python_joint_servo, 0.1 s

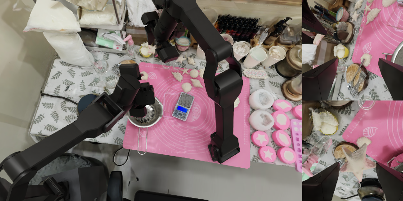R joints 15 124 126 -84 -16 94, 416 -150 167, 6 30 -95, -97 -19 -12, 47. L joints -57 99 68 -7 -14 54, 296 -78 152, 61 -52 -60, -69 3 -73, 56. Camera 29 -50 742, 31 -7 -95, -24 -97 -1
right.servo_j([0.258, 2.161, 2.192, -1.459, -0.273, 1.636])
right.gripper.move(0.047)
left.servo_j([-1.002, 1.720, 1.187, -0.131, -0.236, 0.948])
left.gripper.move(0.056)

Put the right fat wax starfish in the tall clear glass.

right.gripper.move(0.043)
left.servo_j([-0.938, 1.755, 1.164, 0.069, -0.170, 1.317])
